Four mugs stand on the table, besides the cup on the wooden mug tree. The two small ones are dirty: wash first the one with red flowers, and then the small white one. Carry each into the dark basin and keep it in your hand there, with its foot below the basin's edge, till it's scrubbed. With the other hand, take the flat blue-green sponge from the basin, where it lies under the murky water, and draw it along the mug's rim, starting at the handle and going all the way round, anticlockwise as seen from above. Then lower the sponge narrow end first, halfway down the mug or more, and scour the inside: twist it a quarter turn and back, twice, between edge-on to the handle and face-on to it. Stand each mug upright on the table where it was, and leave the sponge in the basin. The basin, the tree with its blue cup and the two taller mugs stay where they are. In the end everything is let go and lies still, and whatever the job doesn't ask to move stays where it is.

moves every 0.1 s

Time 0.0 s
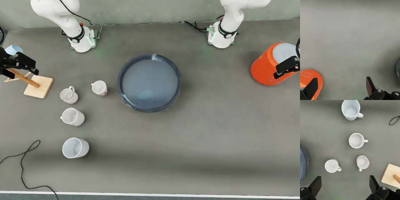C570 R379619321503600500401503489090e362566438 L614623315499600502400499499089e622568432

R501501501500501501460 L497502501500501500489
R503502502501503501460 L494504502500502500489
R510507505503509504461 L480514505499505499490
R517512509505516506476 L467523509498509498500
R524519514508523510490 L449534514497514497500
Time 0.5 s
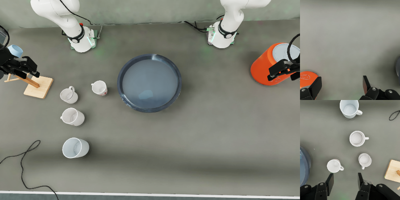C570 R383621323502600503400502499050e363566437 L608628315499600502400499503078e621568432

R527523517510528512500 L438541521497518496500
R529526519512531513500 L433543526496521495500
R528527518513533513500 L433543529495522495500
R527526517515534513500 L435541529494523496500
R526526514516534512500 L436540527494523497500
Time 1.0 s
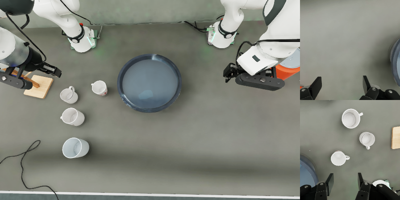C570 R394631331494598519406488533050e366568431 L582644321501600499403501524078e618567435

R527525513516535510500 L437539525493524498500
R531526513517535507500 L437538524493525498500
R535525515518536504500 L437539522493525499500
R537524517518536502500 L436540521494525500500
R538522517518536500500 L435542519494525501500
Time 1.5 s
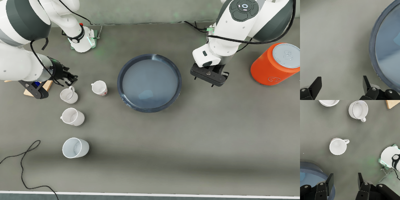C570 R407644338501590543434468568050e369572419 L552661331498600492415503553078e614567436

R538521518519536499500 L434545516495526501500
R539518518519536497500 L434548516495526502500
R539518520519536496500 L433550516495526503500
R540516521518537494500 L434553516495525504500
R542515520516537493500 L435554517495525505500
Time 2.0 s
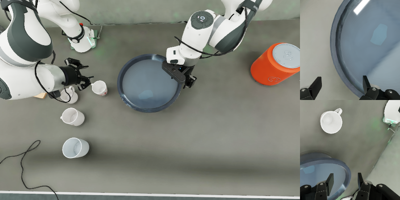C570 R423652344528577558466452581050e369574415 L526680339490599489434502575078e607570429

R542514520515537492500 L437556518496525506500
R540512522514537491500 L439557518496525506500
R538510524512537490500 L442560516496524506500
R535510526511536490500 L444563514497523506500
R528509525509533491500 L452561510497518505500
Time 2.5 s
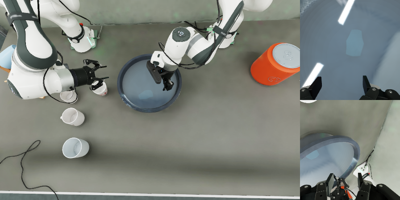C570 R441659349561560551494440579050e367572420 L504702348478597490457500590078e598577418

R523509524508530492500 L459558506498514504500
R515505520505522494500 L470541500498509503500
R510502516503515497500 L479526495498506502500
R505497511501509499500 L487510492498504501500
R503494507500506499500 L493500491497504500500
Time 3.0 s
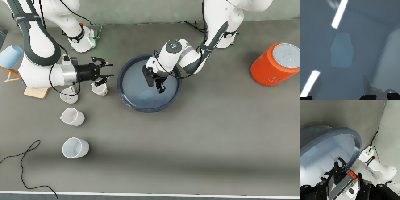C570 R445663354574553541506435575050e366569427 L496717351474596493464497593078e591585409

R503493504500505500500 L495496492497503499500
R502493503500504500500 L496496493497503499500
R502493503500504500500 L497497495498503499500
R502493503500503500500 L498498496498503499500
R502493503500503500500 L498498496498503499500
R502493503499503500500 L498498496498503499500
R502493503499503500500 L498498496498503499500
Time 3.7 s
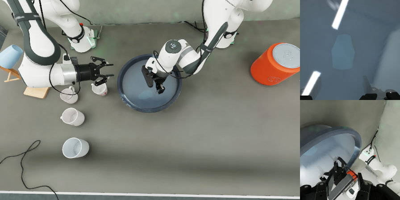C570 R446663354575553540506434575050e366569428 L495716350474596492464498593078e591585408

R502493503499503500500 L498498496498503499500
R502493504500503500500 L499498496
R502493504500503500500 L499499497
R502493504
R501494503
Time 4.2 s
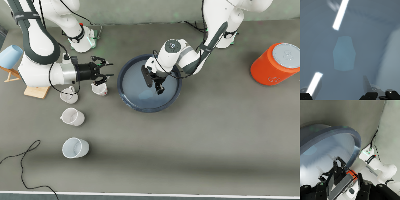C570 R446662354575553539507434575050e366569429 L495715349474596491466500594078e591585409

R501495503
R501496503
R501496503
R501496502
R502496502
R501496502
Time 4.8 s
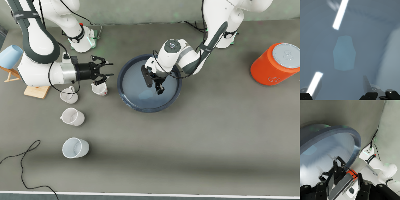C570 R446662354576553539507434575050e366568429 L495715349474596491466500594078e591585409

R501497502
R501497502
R501497502
R501497502
R501498502
R501498501
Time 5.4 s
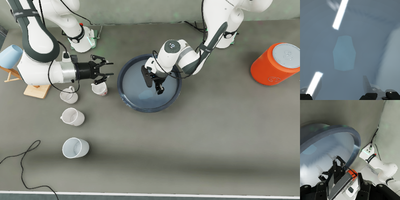C570 R446661354576553538508434575050e366568430 L495716349474596491466500594078e591585408

R500499501
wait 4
L499501500
L498503499
L494510498500501500500
L490518496500502500500
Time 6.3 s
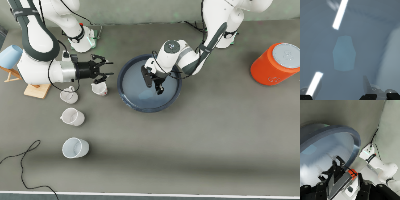C570 R446661355576553538508434575050e366568431 L495717349475596491467500594078e590586408

L486527494500503500500
L482535493
L483536493
L483534493
L486526494
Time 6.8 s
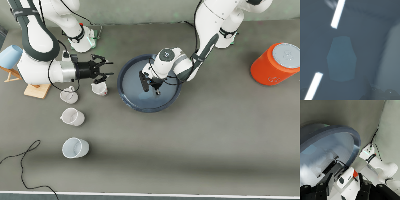C570 R446661355576553538508434575050e366568431 L491728347476597492470500595078e584593403

L489519495
L492511495
L494506496
L495503497
L496501498
